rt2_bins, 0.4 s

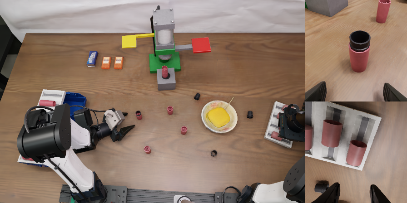R 245 -380 90, 4 3 -100, -99 14 -3, 36. L 287 178 22, 52 -75 -40, -82 -57 0, 59. Camera -6 -4 856, 41 10 -90, 6 -100 -8

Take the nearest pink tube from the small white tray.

0 124 111 107 157 131 93 161 128 128 128 128 128 128 98
